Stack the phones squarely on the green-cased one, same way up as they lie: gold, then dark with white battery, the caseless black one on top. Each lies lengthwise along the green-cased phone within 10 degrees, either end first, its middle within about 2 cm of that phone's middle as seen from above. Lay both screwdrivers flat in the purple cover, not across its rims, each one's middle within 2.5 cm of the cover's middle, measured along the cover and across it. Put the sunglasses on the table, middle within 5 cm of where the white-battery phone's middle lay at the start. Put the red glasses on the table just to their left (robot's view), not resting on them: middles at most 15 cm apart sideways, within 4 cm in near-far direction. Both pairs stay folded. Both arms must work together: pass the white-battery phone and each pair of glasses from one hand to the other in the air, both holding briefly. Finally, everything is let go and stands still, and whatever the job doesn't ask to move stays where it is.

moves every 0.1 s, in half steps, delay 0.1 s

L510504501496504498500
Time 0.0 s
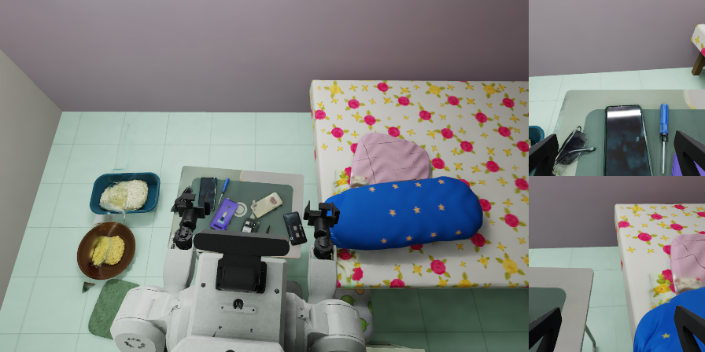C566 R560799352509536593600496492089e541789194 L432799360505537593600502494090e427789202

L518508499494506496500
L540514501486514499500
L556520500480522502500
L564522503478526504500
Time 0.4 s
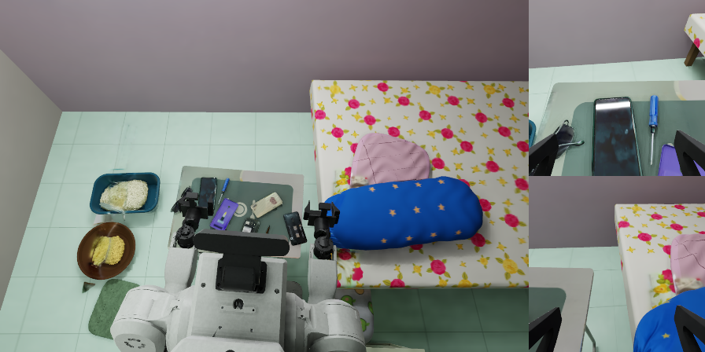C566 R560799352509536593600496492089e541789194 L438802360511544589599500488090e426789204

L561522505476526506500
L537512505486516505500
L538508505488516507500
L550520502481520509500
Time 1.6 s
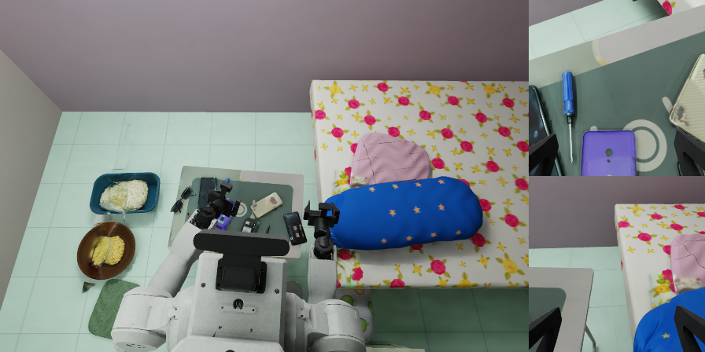C566 R560799352509536593600496492089e541789194 L468812361534571562589498454090e398791234

L552540504472532526500e342402741
L533538506476526526500e364404713
L542544505470530530500e389396733
L552554504467534535500e410378762
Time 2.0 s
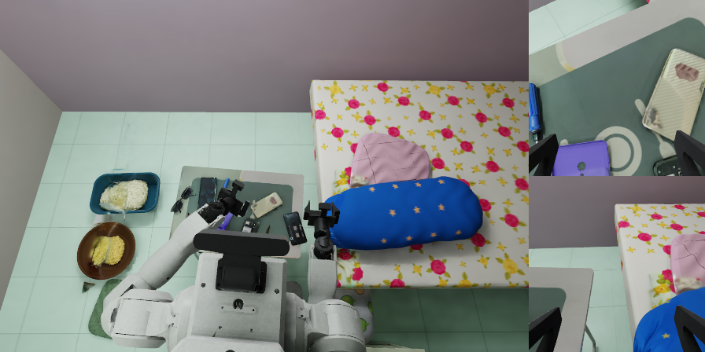C566 R560799352509536593600496492089e541789194 L478814361538576553583497445090e385786253

L537548507470528532500e422382735
L547556506467534537500e447372757
L557562510465538543500e470350787
L539558511469534540500e472352765
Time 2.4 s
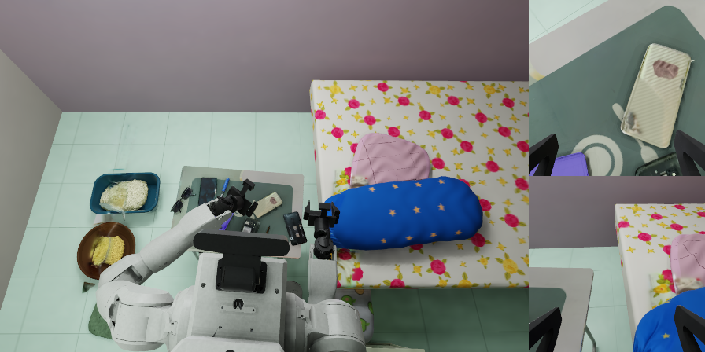C566 R560799352509536593600496492089e541789194 L487816361540581544577496437090e380780270

L547562514467538545500e499342777
L549564516466540549500e518328787
L544564521468538551500e532316788
L542564523470538552500e546312785
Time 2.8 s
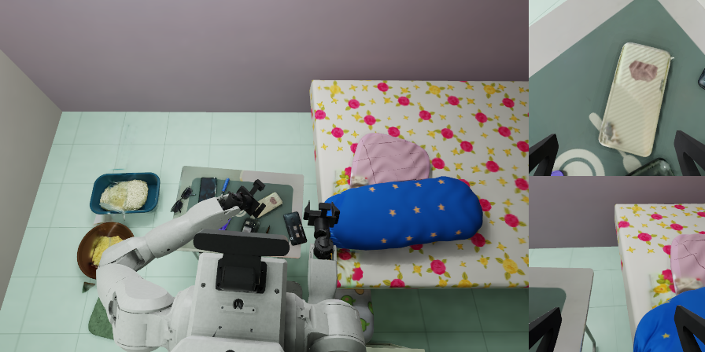C566 R560799352509536593600496492089e541789194 L495819359540585534571495430090e380775285

L536562525472536552500e557310776
L530558530474534552500e566310762
L525554532476532550500e571314747
L519548535478530548500e574320729
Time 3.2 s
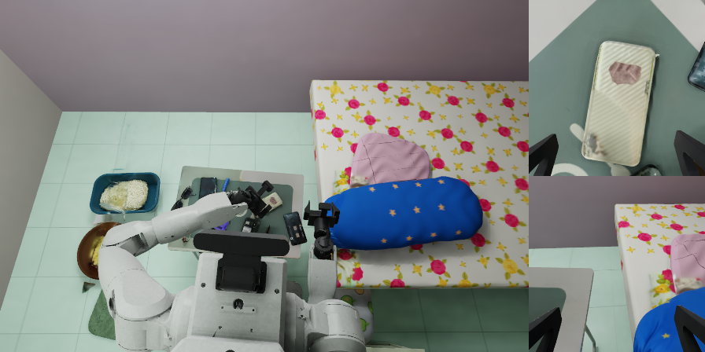C566 R560799352509536593600496492089e541789194 L501822358537590525565495424090e383767300

L507544538481526546500e572326709
L501538542485524545500e571336689
L497534544487520541500e571348669
L495528544491518539500e571362649
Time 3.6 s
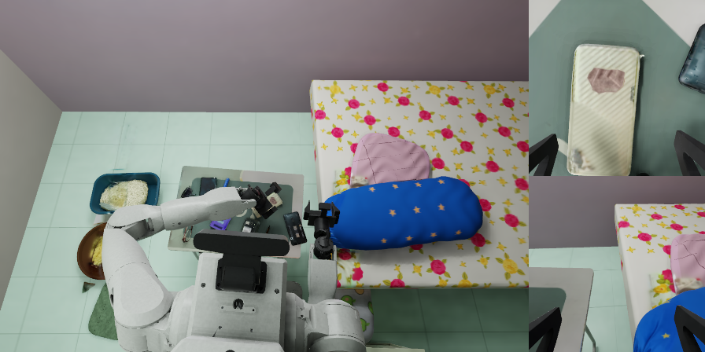C566 R560799352509536593600496492089e541789194 L506826357531594517559495419090e387759314

L493520543492516533500e562378626
L489512541496512526500e550398599
L489504537498508520500e538422571
L492498529499504512500e524446546
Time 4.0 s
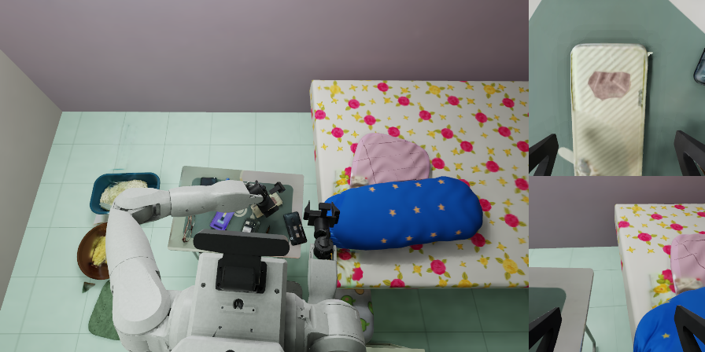C566 R560799352509536593600496492089e541789194 L506830360521597512554499416090e393748326

L500492520e512472523
L504492506
L501504490
L501508486
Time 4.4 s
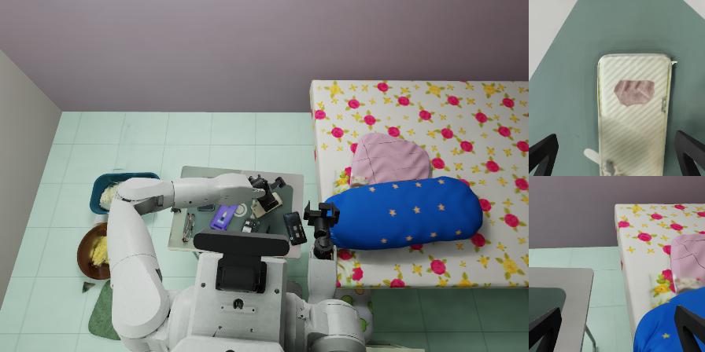C566 R560799352509536593600496492089e541789194 L505828365517598513553502415090e396742331

L501506488
L501504488
L499504492
L500502496
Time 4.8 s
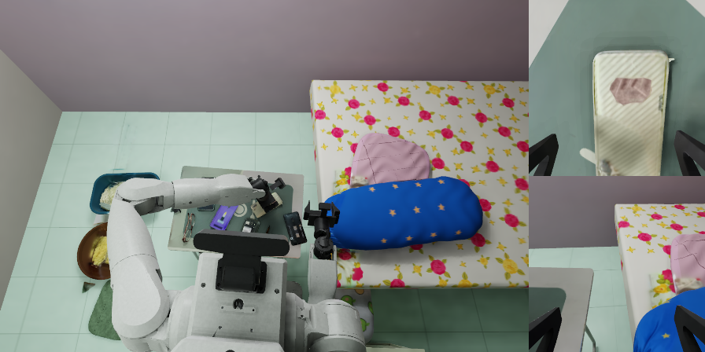C566 R560799352509536593600496492089e541789194 L505829364517598512553501415090e396742331

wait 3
L500504496
L502508494
L503510492
L503512490
